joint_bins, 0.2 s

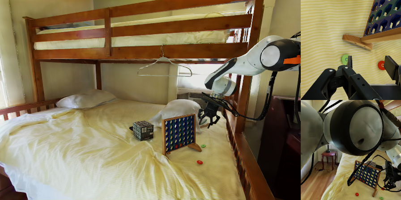R joints -28 38 -8 -87 32 115 29, 606 -308 160, 14 41 -90, 97 13 21, 57. Camera 181 592 522, 71 -67 -21, -68 -73 2

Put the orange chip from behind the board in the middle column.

124 144 130 144 138 128 143 162
